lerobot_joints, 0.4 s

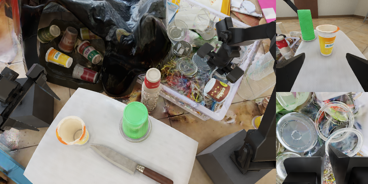R joints -30 127 68 -30 4 50, 347 -290 88, 4 -6 -100, -54 -84 3, 5. L joints -33 3 15 -30 0 1, -44 183 344, -20 -93 -31, -98 21 -1, 86. Camera -119 -71 860, 35 8 -93, 26 -97 2
{"right_j1.pos": -29.7, "right_j2.pos": 127.2, "right_j3.pos": 67.9, "right_j4.pos": -29.7, "right_j5.pos": 4.4, "right_j6.pos": 50.2, "right_grip.pos": 5, "left_j1.pos": -32.8, "left_j2.pos": 2.5, "left_j3.pos": 14.9, "left_j4.pos": -30.4, "left_j5.pos": 0.1, "left_j6.pos": 0.6, "left_grip.pos": 100}

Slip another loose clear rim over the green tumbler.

{"right_j1.pos": -29.3, "right_j2.pos": 124.4, "right_j3.pos": 70.9, "right_j4.pos": -35.3, "right_j5.pos": 4.5, "right_j6.pos": 50.4, "right_grip.pos": 0, "left_j1.pos": -32.8, "left_j2.pos": 2.5, "left_j3.pos": 14.9, "left_j4.pos": -30.4, "left_j5.pos": 0.1, "left_j6.pos": 0.6, "left_grip.pos": 100}
